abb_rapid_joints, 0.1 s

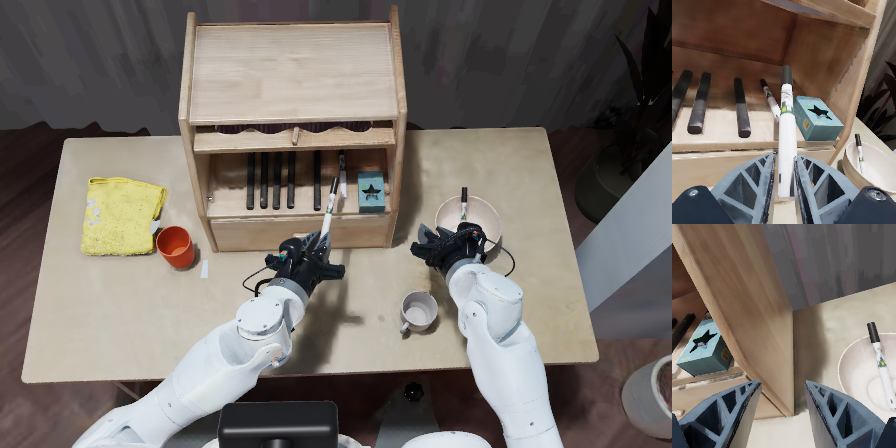R joints -99 -49 97 -122 81 43 -27, 478 -264 206, 83 24 -51, 4 -93 -36, 31. L joints 74 -70 -42 -121 -58 28 51, 458 -56 227, 85 -39 -36, -29 -91 29, 13. Camera -39 -46 1272, 45 -3 -89, -2 -100 2
T_ROB_R: MoveAbsJ [-99.3,-48.6,97.4,-121.9,80.6,42.9,-26.8], vmax, fine, tool0;
T_ROB_R: g_MoveTo 30.9;
T_ROB_L: MoveAbsJ [74.3,-70.1,-41.9,-121.1,-57.7,27.6,50.6], vmax, fine, tool0;
T_ROB_L: g_MoveTo 12.9;

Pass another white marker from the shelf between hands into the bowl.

T_ROB_R: MoveAbsJ [-98.1,-52.9,96.1,-129.0,92.1,42.9,-37.0], vmax, fine, tool0;
T_ROB_R: g_MoveTo 31.7;
T_ROB_L: MoveAbsJ [79.4,-62.0,-44.6,-125.3,-59.3,20.6,39.2], vmax, fine, tool0;
T_ROB_L: g_MoveTo 0.0;
